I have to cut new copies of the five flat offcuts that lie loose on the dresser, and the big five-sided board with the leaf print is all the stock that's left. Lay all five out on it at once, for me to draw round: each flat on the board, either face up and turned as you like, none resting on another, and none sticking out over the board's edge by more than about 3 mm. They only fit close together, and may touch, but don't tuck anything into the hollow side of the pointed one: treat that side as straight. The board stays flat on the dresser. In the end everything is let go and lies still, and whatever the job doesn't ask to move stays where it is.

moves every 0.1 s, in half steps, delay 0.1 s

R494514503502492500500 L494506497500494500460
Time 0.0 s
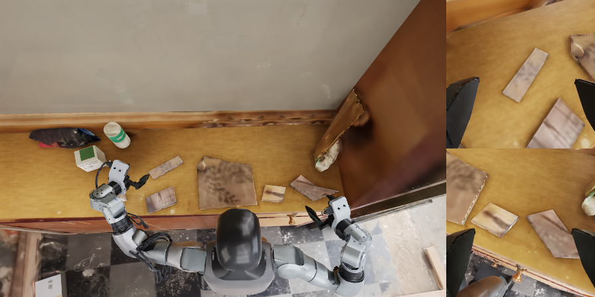C569 R579723289462558572591508541082e592719226 L426727317541559569589491455082e432718253

R485528508504484500500 L486510496500490502460
R474550515506470499500 L479514493500484502473
R463562520508462497500 L477514493500480502492
R472548515507470495500 L482510496500486502500e498502482
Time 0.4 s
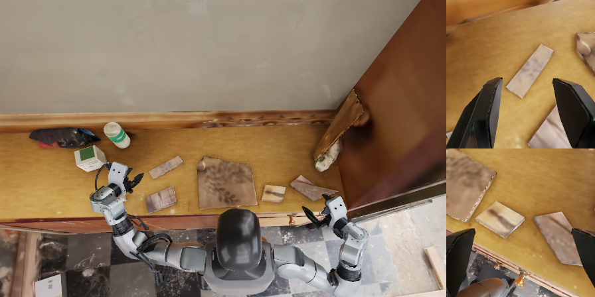C569 R577729290454555569586510550082e590722225 L424730316537560571591491460042e432720252

R468546516503466492500 L478512495500482502500e498502482
R464550518501460492500 L477516493502480500500
R459556521497456490500 L471520492502474500500
R459554521494456487500 L467520490501472504500
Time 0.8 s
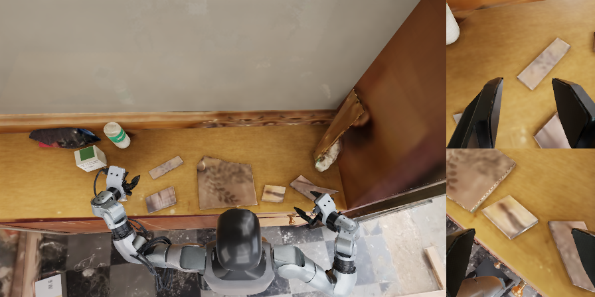C569 R572737293443555561576507565082e590725225 L420734315528562573595492470042e432721249

R459546519492456483500 L461524489500470504500
R462542517490458481500 L461526487498470504500
R464536516489460476500e519458555 L461526487498470504500
R466530516489462474500e517452559 L463528487496470503500
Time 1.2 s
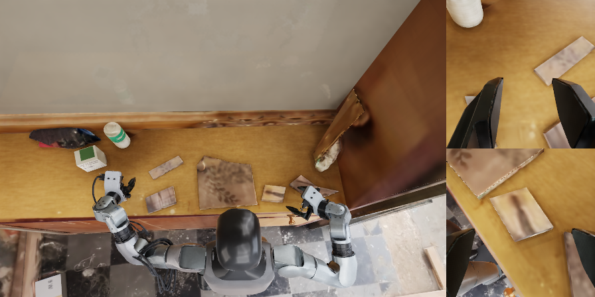C569 R564746297435565539555505583082e593722234 L413739313513563576599493489042e432726248

R466524514489464474500 L461528487496470503500
R464520514491466475500 L462528485496470503500
R468520512491468473500 L461530487498470504500
R471522509490470471500 L463530487498470504500
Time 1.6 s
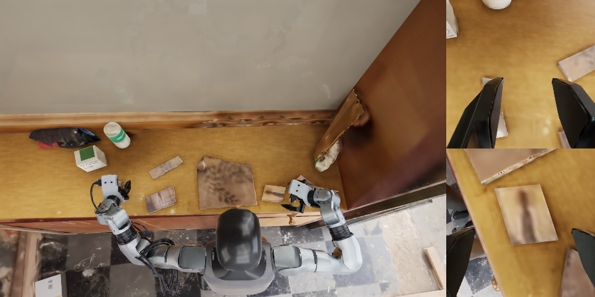C569 R558750300441578521536502593082e595714245 L407745310498566575600495507042e433730247

R475522507490472471500 L465534488496472503500
R480526500489478472500 L469534488496476503500
R491528495489484474500 L475530491498482504500
R495528493493488479500 L481526494498488504500
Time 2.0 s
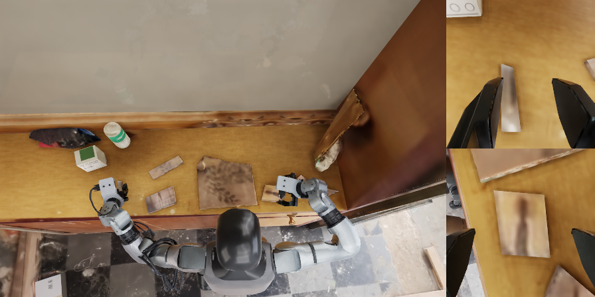C569 R553752302451587509520501598082e593709256 L401751308486567573597496523042e435734248

R498522500496490483500 L484520496500490504500
R498516504500492486500 L488518499500492502500
R497510506501492488500 L492516499500494502500
R497506506503494490500 L492512499
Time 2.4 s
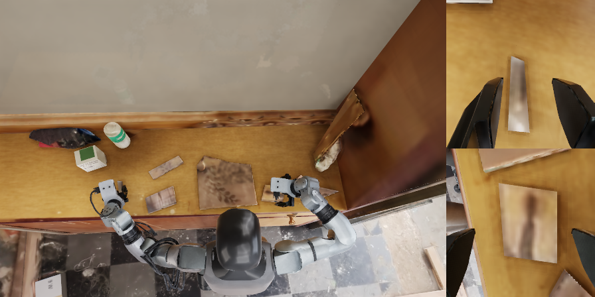C569 R553757302459591503515504599082e592712261 L399755307481568571596497528042e436737248

R495504505503494490500 L494512499500496502500
R495502507505494493500 L492512499498496502500
R495502507505492493500 L494512499498494502500
R495500507505494495500 L494510499
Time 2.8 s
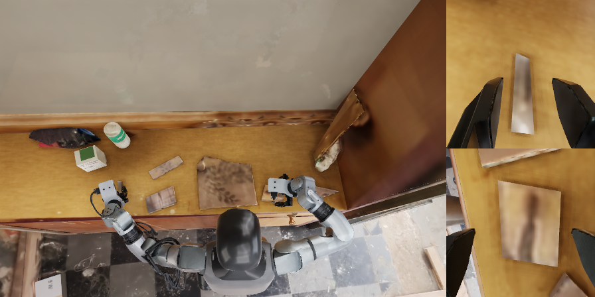C569 R552759302463593501512504599082e591713263 L398758307479568570595498531042e437738248

R495494507505496495500 L498506500
R497492508504498497500e498488504
R497490506506498499500
R496492503
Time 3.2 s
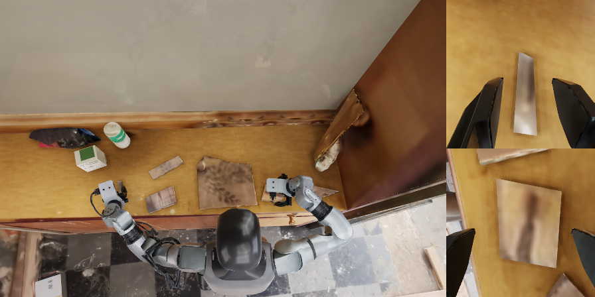C569 R552760302466594501511503599082e591713264 L397758307477568570595498532042e437738249

R493492505
R495492505
R498494504
R498496502
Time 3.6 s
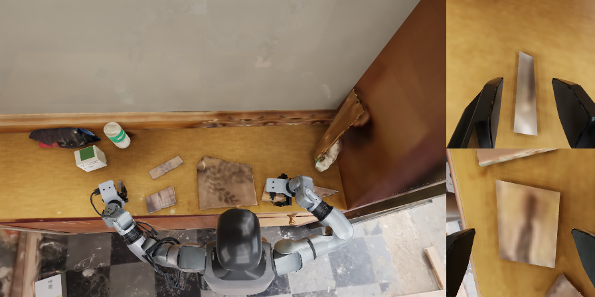C569 R552759302466594502510502599082e591712264 L397759307477568570595499532042e437739249

hold
hold
hold
hold
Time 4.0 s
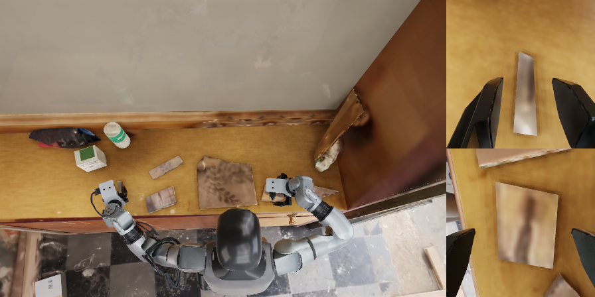C569 R551759302465594502510501600082e591712264 L397758307477568570595499532042e437739248

L502514500
L502528500502500502500
L502540500
L500540500
L496528501
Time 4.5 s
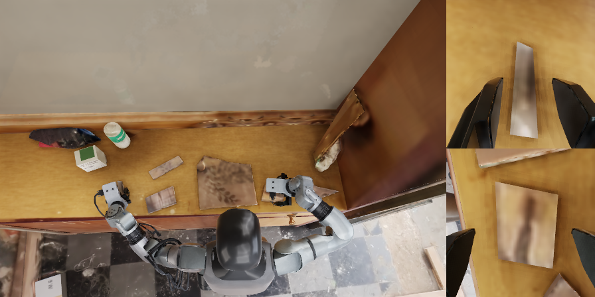C569 R551759302465594502510501600082e591712264 L398764307477568570595499532042e439742248

L496522500
L498510500
L500506500
L500502500500500500470
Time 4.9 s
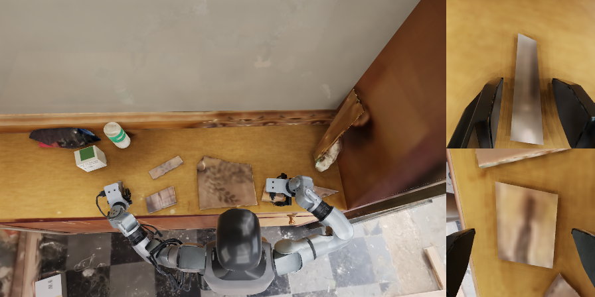C569 R551759302465594502510501600082e591712264 L398767307477567570595500532042e440744247

L500502500500500500470
L500502498500500500482
L500502498500500500491
L500502498500500500491
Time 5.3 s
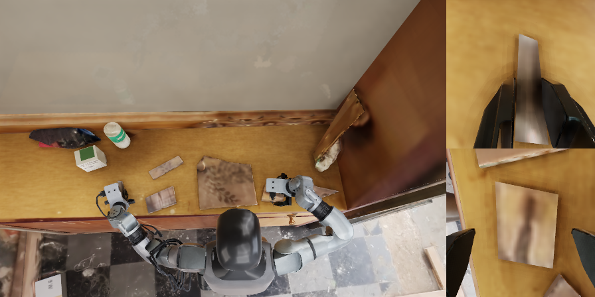C569 R552759302465594502510501599082e591712264 L398767307476567570595500532021e440744247

L500502498500500498491
L500490498
L500478498
L500458500
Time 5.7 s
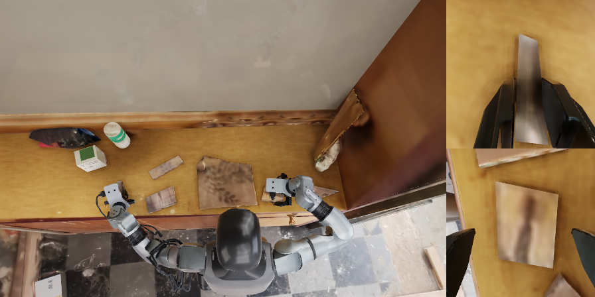C569 R552759302465594502510501599082e591712264 L397767307476568570595500532021e440743247

L500440504
L503456504
L505478505
L505492505
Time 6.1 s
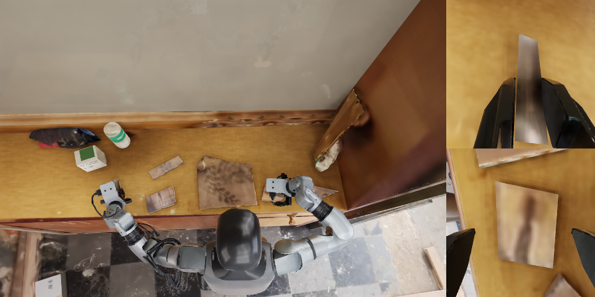C569 R552759302465594502510501599082e591712264 L397760306476568569594501533021e438740248

L503492506
L501492506
L501492506
L501494504
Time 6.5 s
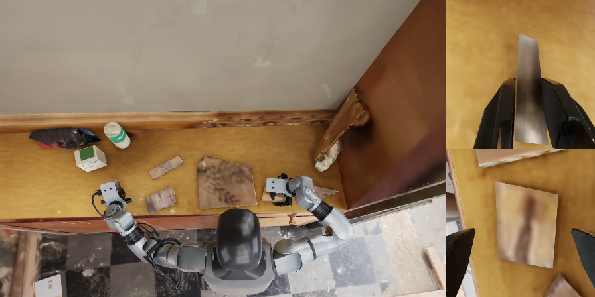C569 R552759302465594502510501599082e591712264 L397760306476568570595500533021e438740248

L500496502
hold
hold
hold
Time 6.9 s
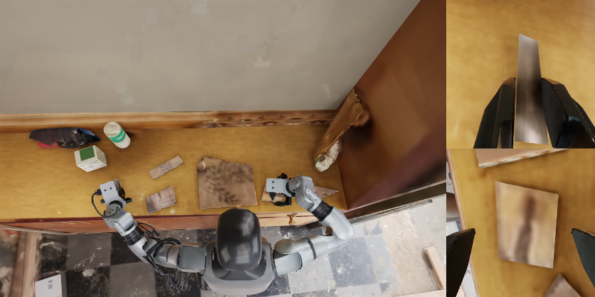C569 R552759302465594502510501599082e591712264 L397759307476567570595499532021e438740248

hold
L516490498500506500490
L535480496500514500490
L561478493498524500490
L575482493500532500490
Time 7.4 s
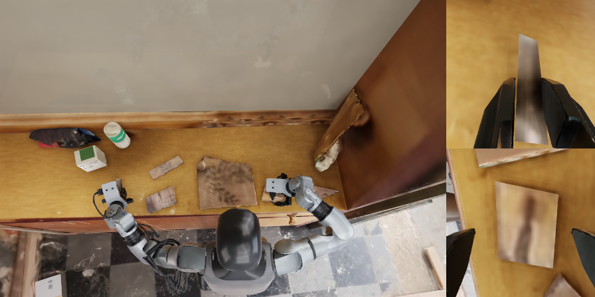C569 R552759302465594502510501599082e591712264 L401757306480567571596500527021e438740246

L569488494500528500490
L573492493500530500490
L578496491500532498490
L570498490500528498490
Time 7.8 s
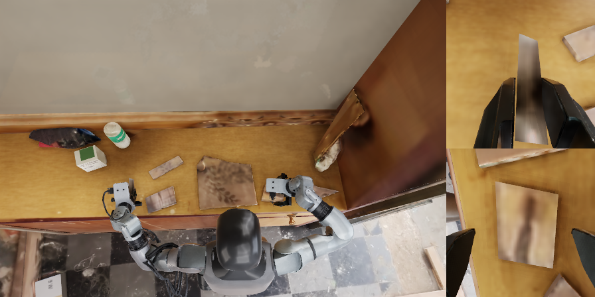C569 R552759302465594502510501599082e591712264 L414755305493567574600500508021e438740242

L571498493500528498490
L576500491500530498490
L568502490500528498490
L570502490500530498490
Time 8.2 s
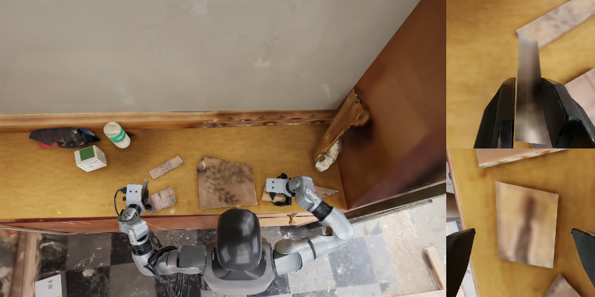C569 R552759302465594502510501599082e591712264 L427754304508567574599500490021e439741238

L576502491498532500490
L567504492498528500490
L572506489498528498490
L576508487498530498490
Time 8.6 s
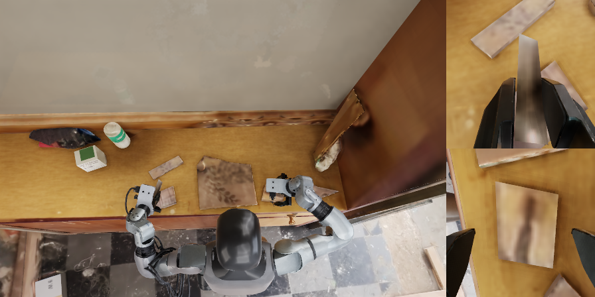C569 R552759302465594502510501599082e591712264 L439753303521566572596501471021e439742237

L570506488498528498490e499496490
L570506488496528498490e497494494
L578506489496532498490
L567504492498528498490
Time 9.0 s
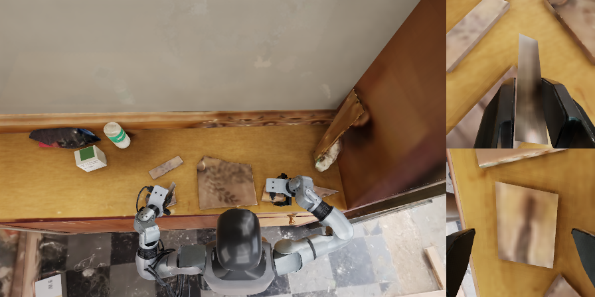C569 R552759302465594502510501599082e591712264 L452753302534566566589500454021e439741236

L570506490498528498490
L574506489498530498490
L568506490496528500490
L568508488496528500490e492490517
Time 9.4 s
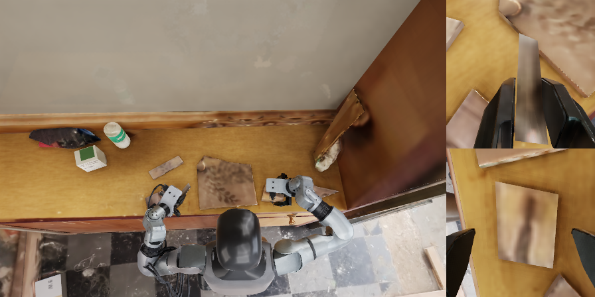C569 R552759302465594502510501599082e591712264 L465753300547566559578501438021e439742239

L574508489496530500490e491488523
L570506488497528496490
L574506491497530496490
L576508489494532497490
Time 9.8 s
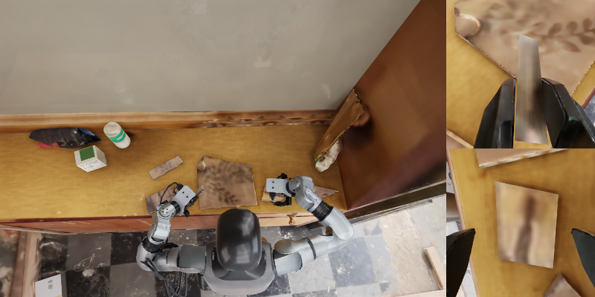C569 R552759302465594502510501599082e591712264 L477753299556566550566501425021e438740244

L568510488494528499490
L568512484494528499490e501490542
L574512485494530499490e504488547
L570508488494528497490
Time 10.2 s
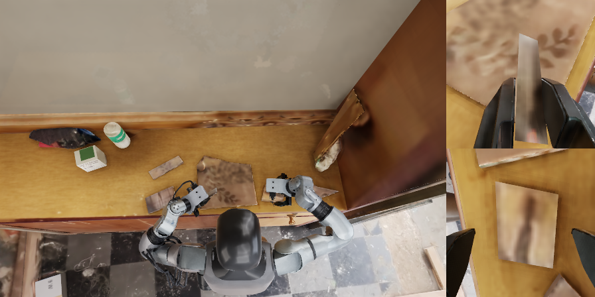C569 R552759302465594502510501599082e591712264 L489753298564566539551502414021e439740253

L572508489492530497490
L576512487492532499490
L566510488494528499490e518488553
L566514486492528501490e518484549
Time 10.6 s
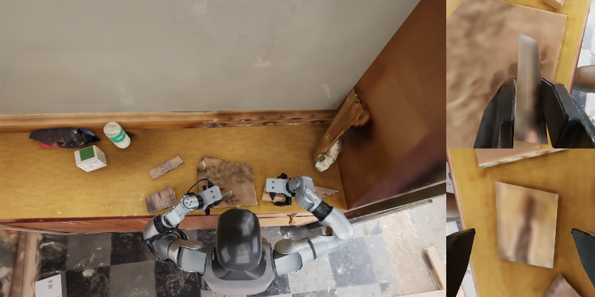C569 R552759302465594502510501599082e591712264 L502753297571566526533502406021e442739264

L574510487494530499490
L572508491496528498490
L560514491496524501490
L548512500498520502490e524486535
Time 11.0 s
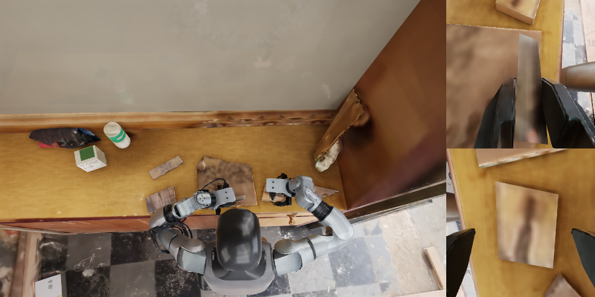C569 R552759302465594502510501599082e591712264 L514754294574566512515500401021e446737272

L546510500498518500490e520484531
L538510501498514500490
L534506500500512498490
L528502501500510498490
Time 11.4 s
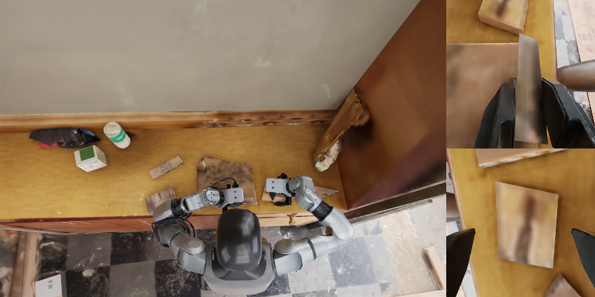C569 R552759302465594502510501599082e591712264 L521756293574567503505499400021e450735277

L518500504
L509504505
L505508505
L505510505
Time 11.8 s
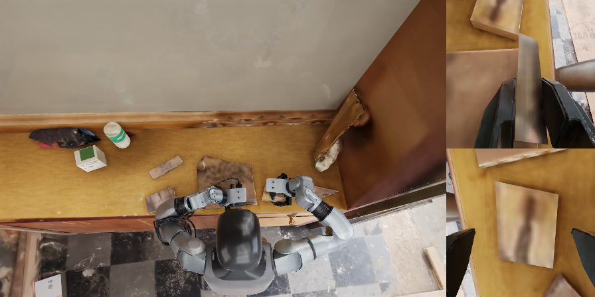C569 R552759302465594502510501599082e591712264 L523757293574567500501498400021e451735278

L505512505
L505510507
L505504507
L503500506
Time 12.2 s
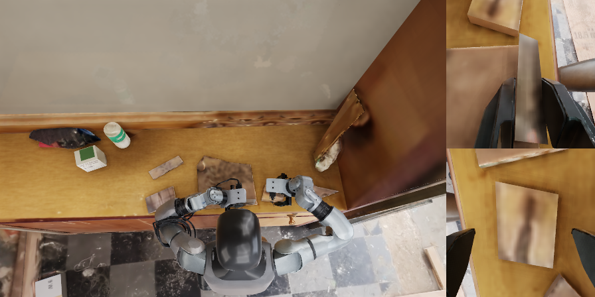C569 R552759302465594502510501599082e591712264 L523759293574567500501498400021e451736278

L503498504
L503498504
L505496505
L505496505
